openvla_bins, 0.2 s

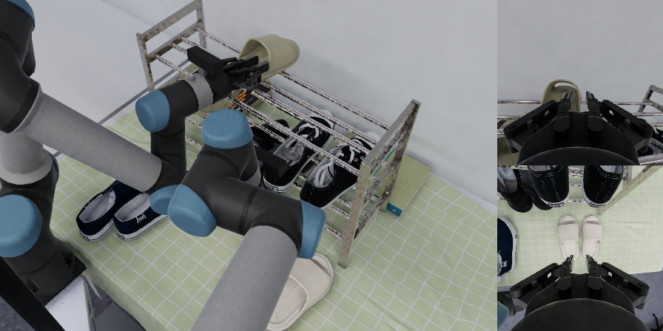R 10 122 937, 16 63 76, 77 41 -49, 28. L 19 -232 1067, 76 -45 48, 65 49 -58, 30. Camera 1065, 0 -63 -78

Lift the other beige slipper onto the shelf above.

128 128 128 128 128 128 85 109 130 101 129 138 112 89
